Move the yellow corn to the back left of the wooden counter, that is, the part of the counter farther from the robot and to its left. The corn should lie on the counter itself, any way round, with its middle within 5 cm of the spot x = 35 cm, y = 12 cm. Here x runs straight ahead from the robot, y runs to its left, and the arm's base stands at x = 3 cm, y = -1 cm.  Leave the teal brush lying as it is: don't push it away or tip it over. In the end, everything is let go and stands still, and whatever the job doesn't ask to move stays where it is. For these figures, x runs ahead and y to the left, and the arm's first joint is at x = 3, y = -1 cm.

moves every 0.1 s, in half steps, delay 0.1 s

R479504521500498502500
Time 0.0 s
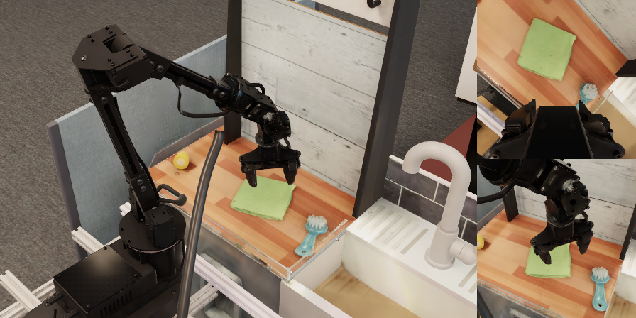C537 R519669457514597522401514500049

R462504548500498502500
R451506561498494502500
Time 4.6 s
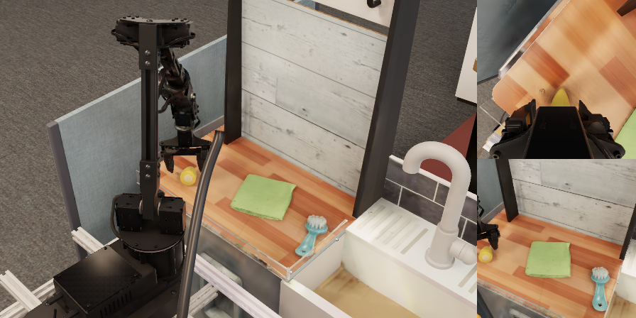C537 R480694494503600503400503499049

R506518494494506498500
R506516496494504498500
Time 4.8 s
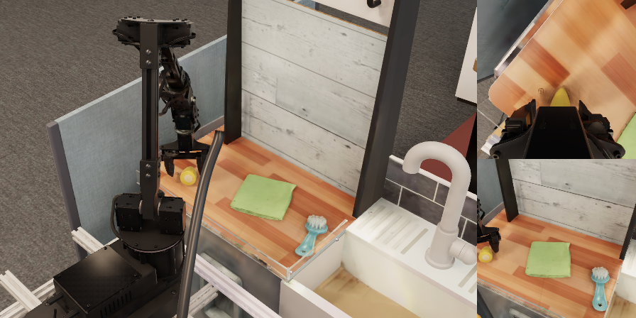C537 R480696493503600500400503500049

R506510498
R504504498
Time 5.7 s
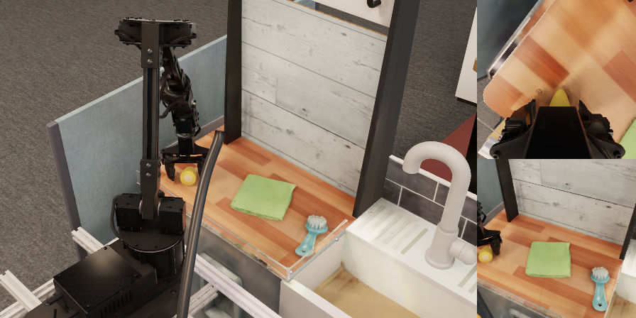C537 R480697492503600499400503501049

R502500500500502500460
R502500500500502500464
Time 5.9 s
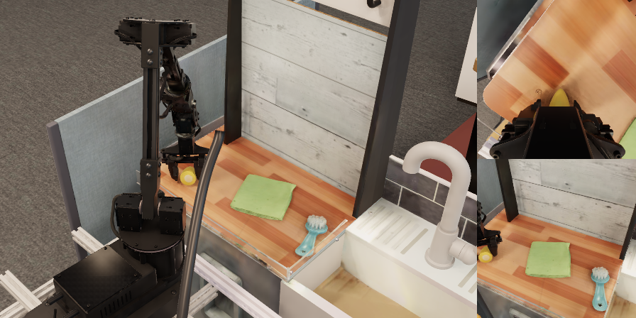C537 R480697492503600499400503501032

R502500500500500500473
R500500500500500500473
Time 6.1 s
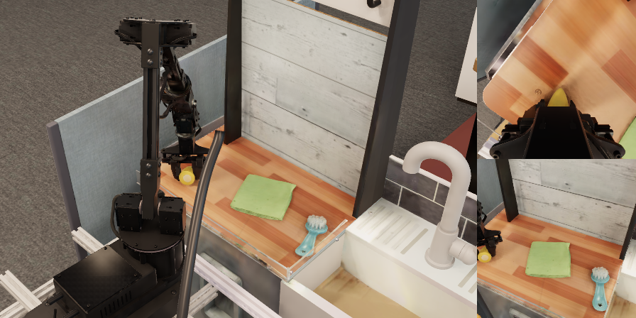C537 R480697492503600499400503502027

R500500500500500500474
R504458502
R510416503
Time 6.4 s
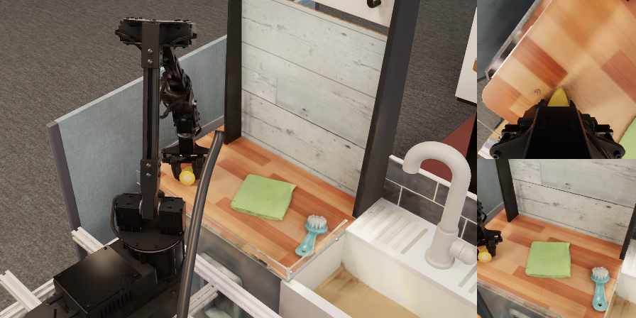C537 R480696491503600497400503502027

R511432509
R505472510
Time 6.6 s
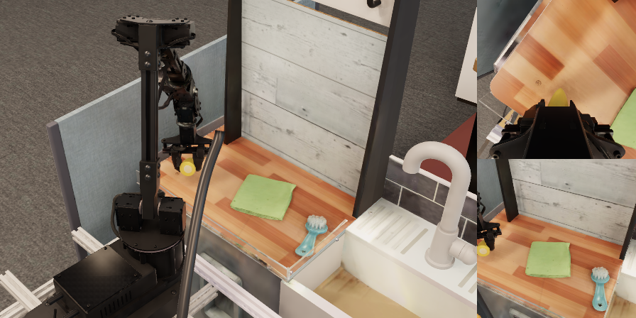C537 R482687493503600500400503503027

hold
hold
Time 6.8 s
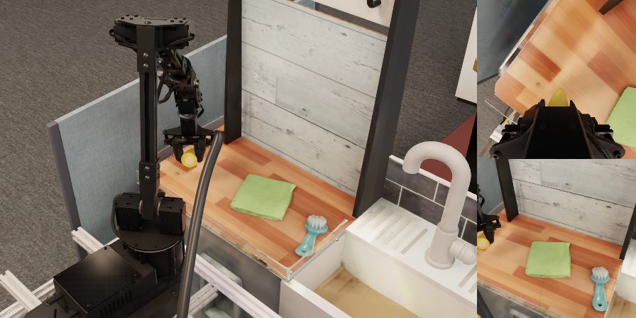C537 R482687494503600500400503503027

hold
R525490511
R553486521
R566482531
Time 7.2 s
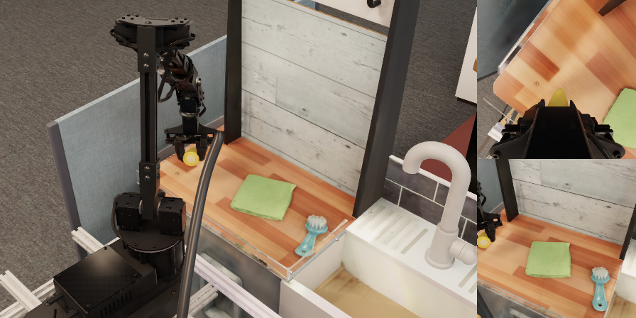C537 R486685496503600500400503501027

R568498528
R566512529
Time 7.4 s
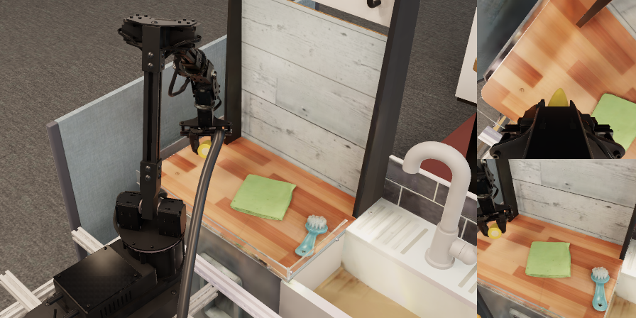C537 R493684499504600500400504501027

R563520525
R537512514
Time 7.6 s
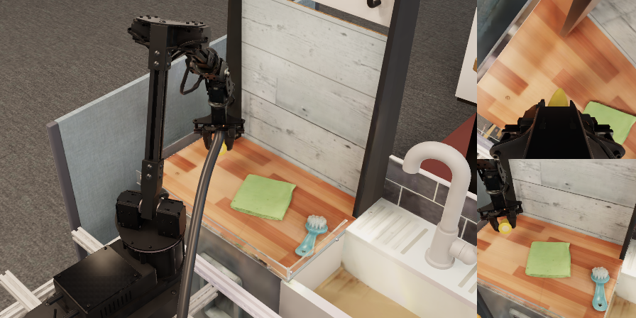C537 R497686501504600500400504501027

R522520509
R519528509
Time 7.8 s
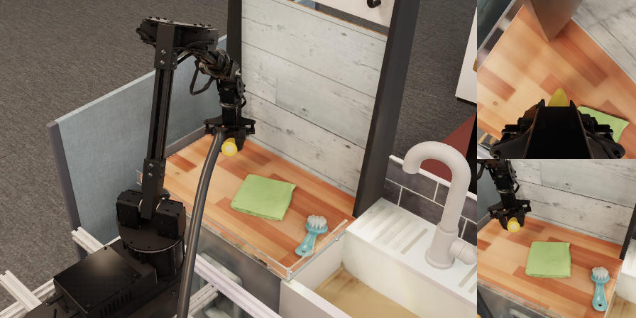C537 R501687502504600499400504502027

R519532509
R514524507
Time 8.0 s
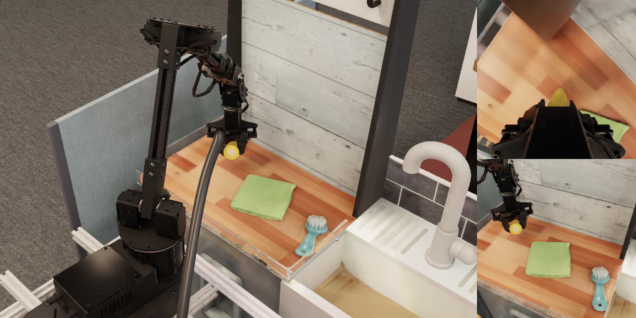C537 R502690502503600498400503501027

R508518508
R504518508
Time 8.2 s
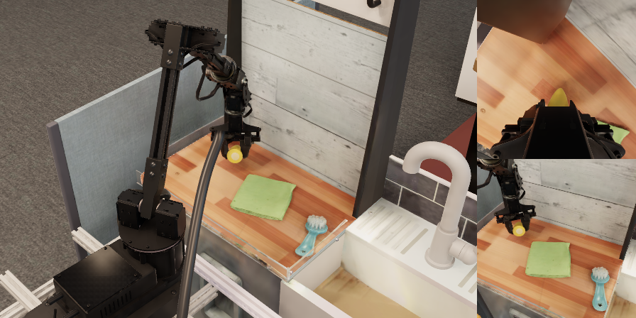C537 R504692502503600498400503502027

R506518506
R504516504
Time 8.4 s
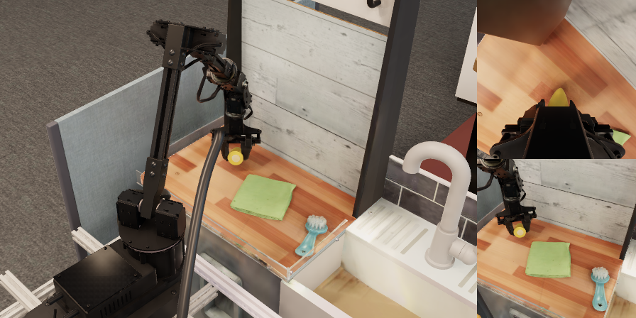C537 R504694503503600498400503502027

R504510504
R502510504
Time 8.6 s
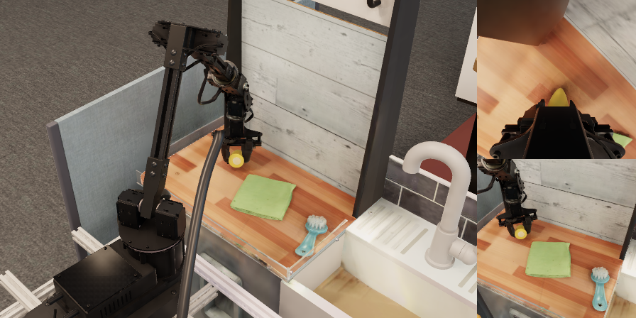C537 R504695503503600497400503502027

R502514504
R502512504
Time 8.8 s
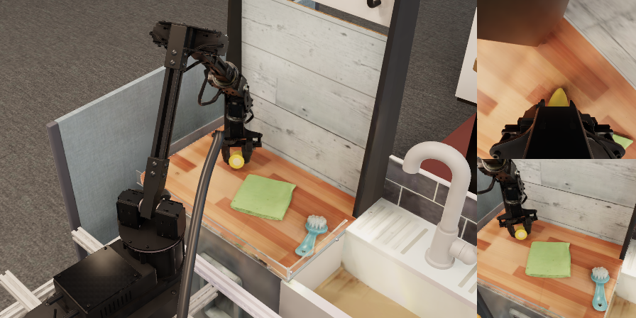C537 R504696503504600498400504502027

R502508504
R502504504
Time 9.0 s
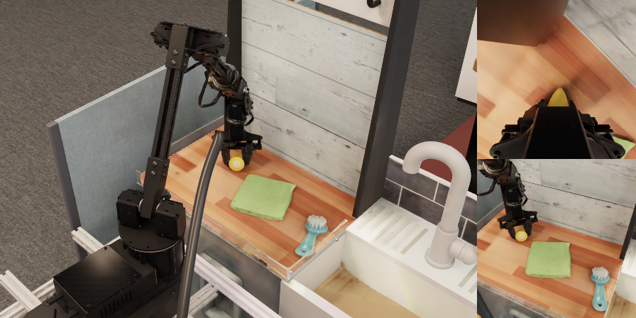C537 R504697503503600497400503502027

R502500504
R500500504
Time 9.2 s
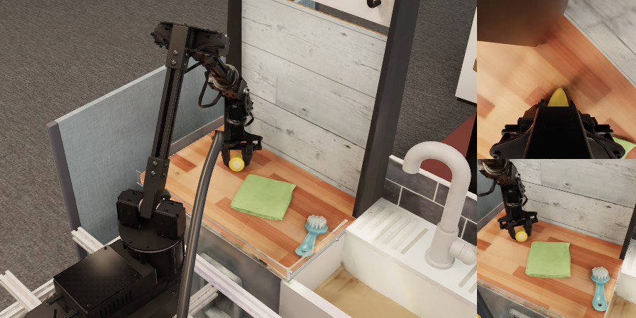C537 R504697503503600497400503502027

R500500504
hold
hold
